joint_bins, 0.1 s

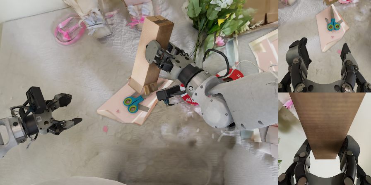R joints -2 -55 -51 -96 -148 20 61, 475 -71 176, 78 62 -1, -42 54 73, 62. L joints 71 -17 -38 -103 51 -26 12, 343 203 126, 39 -79 -48, -90 -44 0, 67. Camera 122 -218 855, 31 27 -91, -5 -95 -30

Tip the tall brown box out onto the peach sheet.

125 132 134 127 159 157 105 118 128 128 128 128 128 128 128 141
